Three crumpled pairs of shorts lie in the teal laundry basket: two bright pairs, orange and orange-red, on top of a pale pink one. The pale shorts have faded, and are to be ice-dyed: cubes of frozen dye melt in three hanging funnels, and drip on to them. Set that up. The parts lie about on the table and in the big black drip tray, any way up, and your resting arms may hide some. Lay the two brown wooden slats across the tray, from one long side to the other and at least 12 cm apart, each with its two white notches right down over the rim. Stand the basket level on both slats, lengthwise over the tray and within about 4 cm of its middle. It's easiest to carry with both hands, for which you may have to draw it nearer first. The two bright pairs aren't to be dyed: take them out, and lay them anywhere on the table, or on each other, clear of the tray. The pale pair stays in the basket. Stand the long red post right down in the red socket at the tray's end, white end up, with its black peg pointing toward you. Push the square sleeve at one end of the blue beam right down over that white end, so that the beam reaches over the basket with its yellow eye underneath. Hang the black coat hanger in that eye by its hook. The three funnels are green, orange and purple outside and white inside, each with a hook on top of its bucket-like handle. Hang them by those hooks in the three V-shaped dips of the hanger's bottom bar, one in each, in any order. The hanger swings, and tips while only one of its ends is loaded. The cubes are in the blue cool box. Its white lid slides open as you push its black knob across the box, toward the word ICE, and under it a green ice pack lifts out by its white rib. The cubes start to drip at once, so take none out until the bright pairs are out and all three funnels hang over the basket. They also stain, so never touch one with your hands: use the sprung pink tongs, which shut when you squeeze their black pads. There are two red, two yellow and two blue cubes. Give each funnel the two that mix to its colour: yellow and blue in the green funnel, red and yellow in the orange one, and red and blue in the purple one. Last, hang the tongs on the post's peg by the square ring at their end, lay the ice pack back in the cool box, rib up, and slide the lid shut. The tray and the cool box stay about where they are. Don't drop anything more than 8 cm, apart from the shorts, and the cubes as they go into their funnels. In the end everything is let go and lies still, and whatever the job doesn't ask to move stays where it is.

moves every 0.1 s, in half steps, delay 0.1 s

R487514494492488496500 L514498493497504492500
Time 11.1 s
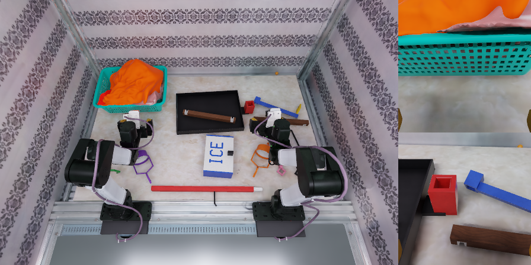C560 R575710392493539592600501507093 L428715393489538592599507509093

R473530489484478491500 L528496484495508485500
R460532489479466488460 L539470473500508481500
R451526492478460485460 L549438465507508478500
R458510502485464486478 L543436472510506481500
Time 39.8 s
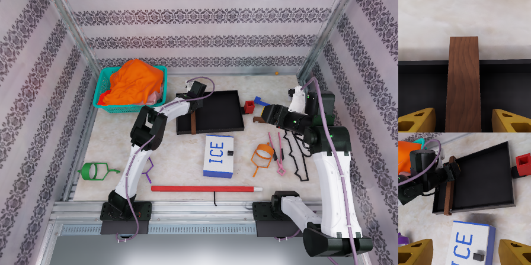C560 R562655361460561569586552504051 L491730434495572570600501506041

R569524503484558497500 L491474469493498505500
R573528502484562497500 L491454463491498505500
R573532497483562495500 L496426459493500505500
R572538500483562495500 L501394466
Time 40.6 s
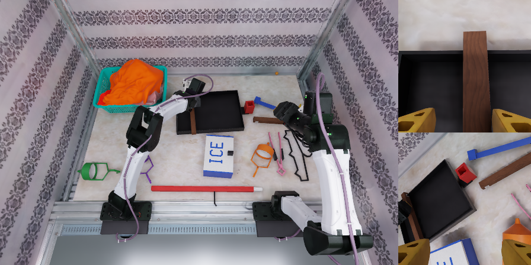C560 R577661363494571570576549458051 L487723429491575565600505509041

R549560531475554494500 L529354481510514492500
R540544524481544494500 L530360483514514491500
R537536525483542493500 L525362463513518489500
R533530528484540491500 L519368440513524489500
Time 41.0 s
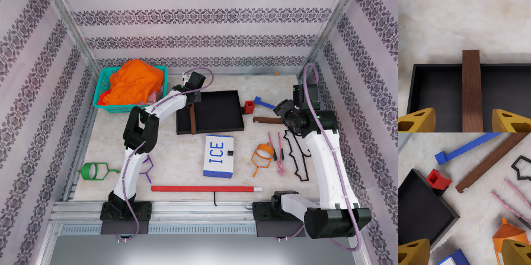C560 R582671368508581558564540435051 L488710429493572569600502507041

R532532531484538491500 L514382427509526490500
R530542532481538490500 L512390421511528490500
R530544532481540488500 L515396423513528489500
R528544530483538487500 L512408419513530489500
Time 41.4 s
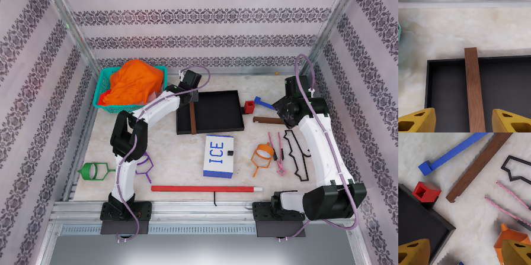C560 R583676374516585550556534424051 L486700419499571570600500501041

R527546533482538485500 L510404420515530488500
R526548531482536485500 L508400421519530487500
R524548532482534485500 L508402421519530487500
R523552530482534485500 L505404420521530486500
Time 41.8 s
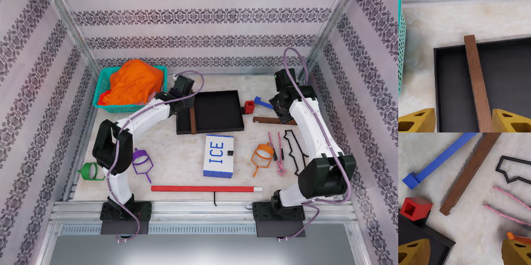C560 R584683382524589539545526414051 L483693407506569572600499493041

R523554528481534483500 L505408418521530486500
R524550525481532483500 L503414420519530487500
R526554525481534481500 L503418418519530487500
R528556524481534481500 L500422415521530486500
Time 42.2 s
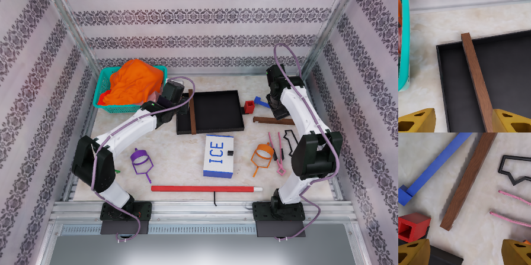C560 R585692391531591529532519407051 L478684395515564575599496484041

R528554518481534481500 L498432418519528487500
R529560515481534481500 L498434416519528487500
R533562514480536480500 L495434415519528487500
R533556509480534480500 L496442418519528489500
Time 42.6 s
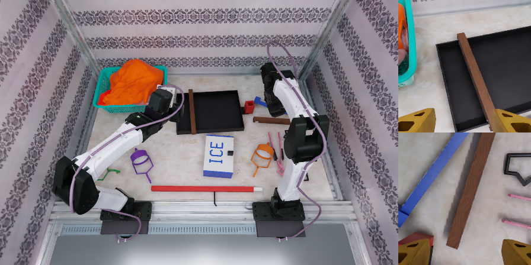C560 R585700398535591520520513403051 L475679385522559577597493478041

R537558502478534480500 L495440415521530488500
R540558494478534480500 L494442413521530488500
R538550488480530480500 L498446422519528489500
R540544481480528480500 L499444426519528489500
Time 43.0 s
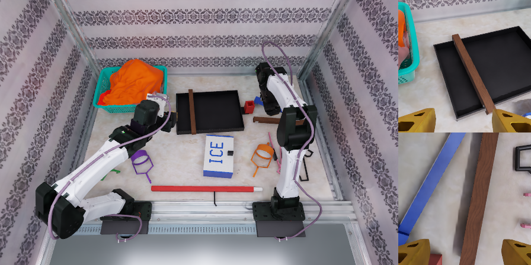C560 R586710405539591510505508401051 L470673373531551580595491469041

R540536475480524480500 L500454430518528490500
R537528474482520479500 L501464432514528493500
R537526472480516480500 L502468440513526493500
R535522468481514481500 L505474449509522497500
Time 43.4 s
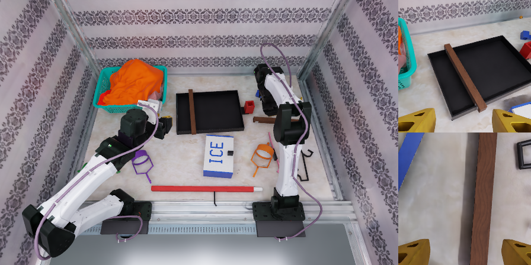C560 R588714406542591505497506400051 L468667366540542581592489461041

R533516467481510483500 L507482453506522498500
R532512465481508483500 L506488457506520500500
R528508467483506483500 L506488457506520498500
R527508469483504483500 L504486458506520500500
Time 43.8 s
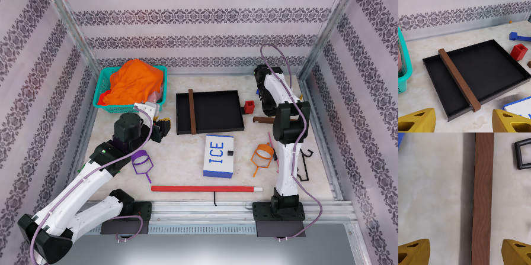C560 R588715406542591503494506400051 L468666362543540581590489457041

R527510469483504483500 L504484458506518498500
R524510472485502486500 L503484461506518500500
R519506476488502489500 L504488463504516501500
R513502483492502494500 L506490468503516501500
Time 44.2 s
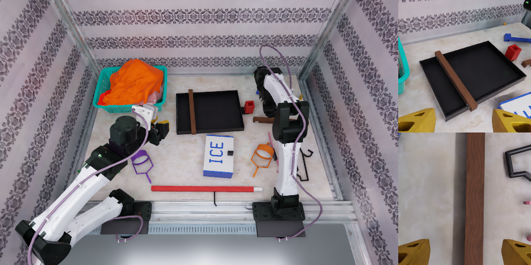C560 R591716404547588498493501400051 L468664360546537580588489454041

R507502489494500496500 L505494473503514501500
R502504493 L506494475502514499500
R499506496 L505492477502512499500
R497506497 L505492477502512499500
